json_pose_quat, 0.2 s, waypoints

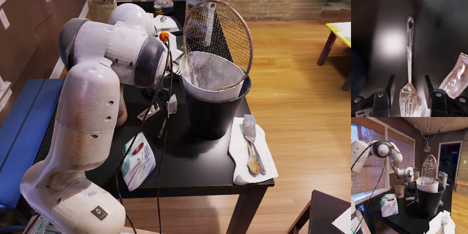R 605 -45 103, -8 -21 -97, 11 97 -22, 41. Camera -227 -269 903, 69 13 -71, 19 -98 0
{"arm": {"position": [0.605, -0.045, 0.103], "rotation": [0.032, -0.061, -0.992, 0.109], "gripper": 0.041}}

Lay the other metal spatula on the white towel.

{"arm": {"position": [0.610, -0.049, 0.091], "rotation": [0.026, -0.055, -0.992, 0.108], "gripper": 0.040}}
